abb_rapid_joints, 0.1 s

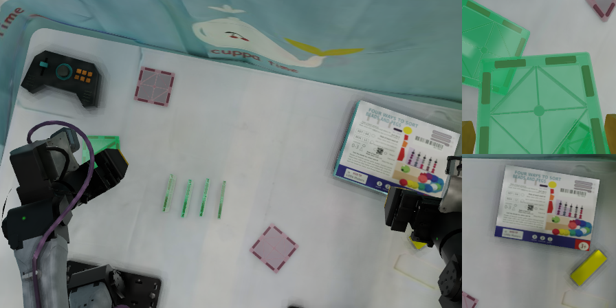R joints -12 78 98 -83 -5 -12, 279 -271 303, 47 0 -89, 3 -100 2, 93. L joints 27 63 41 -48 22 -17, 229 276 101, 45 -20 -87, 54 -72 44, 74. Camera 220 32 1087, 9 1 -100, 20 -98 1
T_ROB_R: MoveAbsJ [-11.9,77.9,98.2,-83.1,-5.5,-12.3], vmax, fine, tool0;
T_ROB_R: g_MoveTo 93.0;
T_ROB_L: MoveAbsJ [27.1,63.1,40.9,-48.3,22.5,-17.0], vmax, fine, tool0;
T_ROB_L: g_MoveTo 73.8;

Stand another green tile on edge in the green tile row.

T_ROB_L: MoveAbsJ [23.8,65.7,46.1,-57.9,21.7,-31.0], vmax, fine, tool0;
T_ROB_L: g_MoveTo 62.1;
